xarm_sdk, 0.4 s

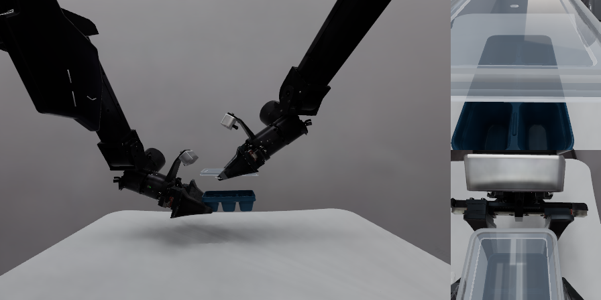R 415 -4 136, 2 82 -57, 100 -3 -1, 68. L 416 33 65, -6 -94 -33, -100 6 2, 54. Camera -36 -7 202, 100 0 -3, 0 -100 -1
right.set_servo_cartesian([415.2, -4.4, 136.2, -178.8, -55.6, 87.1])
right.set_gripper_position(657)
left.set_servo_cartesian([416.4, 32.6, 65.3, 177.0, -70.4, -90.3])
left.set_gripper_position(522)

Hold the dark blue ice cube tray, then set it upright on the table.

right.set_servo_cartesian([445.0, -84.2, 111.1, -177.8, -55.5, 82.9])
right.set_gripper_position(261)
left.set_servo_cartesian([420.9, 51.5, 53.3, 178.1, -69.0, -91.4])
left.set_gripper_position(128)
